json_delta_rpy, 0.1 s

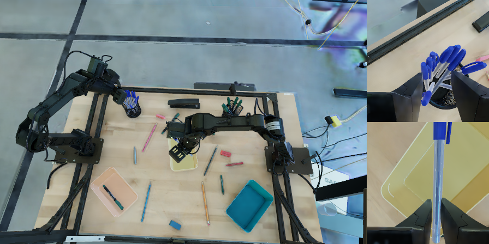R -6 -14 133, -5 17 -98, 74 -65 -15, 7. L 246 305 168, 35 -44 -83, -61 -78 16, 27. Camera -298 -6 1039, 42 1 -91, 5 -100 1

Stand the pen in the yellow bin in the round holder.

{"right": {"position": {"x": 4.2, "y": 6.6, "z": 0.5}, "rotation": {"roll": 3.6, "pitch": 0.1, "yaw": 1.4}, "grip": 0.00}}
